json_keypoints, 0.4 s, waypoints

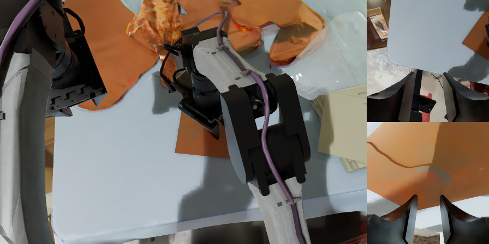R 402 -17 15, -6 -2 -100, 78 -63 -3, 34. L 297 211 284, 42 19 -89, 42 -91 0, 41. Camera 2 6 721, 51 8 -86, 4 -100 -7
{"right": {"points": [408.9, -15.1, 134.4, 381.0, -0.4, 15.5, 423.3, -34.3, 13.8]}, "left": {"points": [246.9, 187.3, 390.3, 310.2, 183.2, 284.0, 284.6, 238.1, 283.9]}}

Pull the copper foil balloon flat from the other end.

{"right": {"points": [409.2, -14.9, 136.5, 381.3, -0.4, 17.6, 423.1, -33.9, 15.8]}, "left": {"points": [246.8, 187.3, 390.2, 310.0, 183.3, 284.0, 284.4, 237.9, 283.8]}}
